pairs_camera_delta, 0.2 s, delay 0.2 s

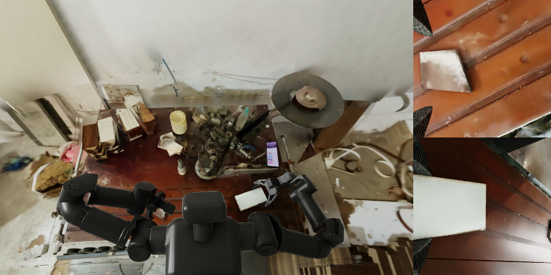R 270 354 1314, -67 56 48, -33 -81 49, 85. L -271 406 1275, 0 52 85, -44 77 -47, 95. Camera 1339, 0 -52 -85

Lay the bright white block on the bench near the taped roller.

R: position x=-43 y=-6 z=+3 rotation rx=-0.4 ry=+3.3 rz=+4.9 grip=-20 | L: position x=+0 y=+0 z=+0
